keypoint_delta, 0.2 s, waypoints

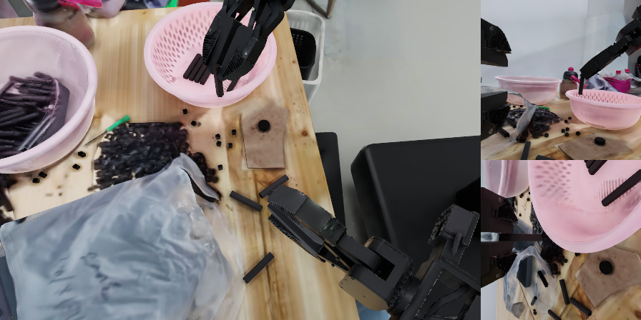R -28 404 364, -49 67 -57, 68 -12 -72, 10. L 47 414 151, -77 6 63, 9 100 1, 32. Camera 549, 1 89 46, 100 -1 0

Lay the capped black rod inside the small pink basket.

R492507550506499492492502506 L501500501498504498498495499
